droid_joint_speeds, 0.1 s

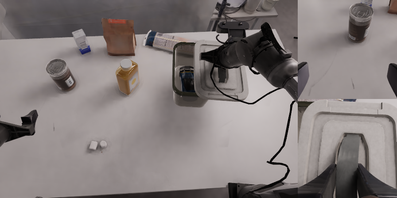R joints 28 93 -74 -12 49 25, 404 -257 207, 50 -5 -86, -13 -99 -1, 24. L joints 44 54 -29 -62 46 83, 262 365 203, 82 -5 -57, -6 -100 0, 98. Camera -1 9 739, 47 -4 -88, -8 -100 0

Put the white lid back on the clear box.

[0.35, 0.37, -0.43, -0.16, 0.11, 0.34, 1.00, 0.00, 0.00, 0.00, 0.00, 0.00, 0.00, 0.01]
